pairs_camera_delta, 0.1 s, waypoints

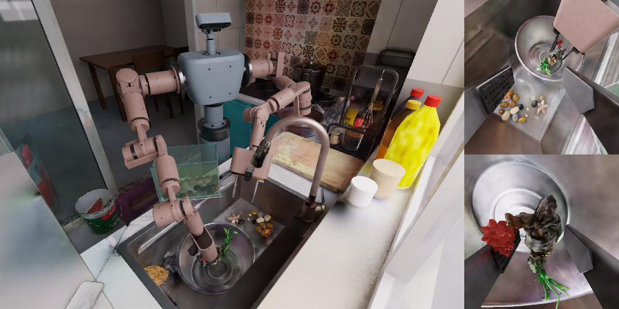R -92 384 919, 12 72 69, -54 -53 65, 60. L 42 163 918, -22 97 2, -97 -22 6, 67. Camera 706, 0 -83 -56

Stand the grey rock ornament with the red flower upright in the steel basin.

R: position x=+0 y=+1 z=+1 rotation rx=-0.1 ry=+0.1 rz=+0.1 grip=+10 | L: position x=-1 y=+1 z=+1 rotation rx=+0.0 ry=+0.8 rz=-0.4 grip=-1
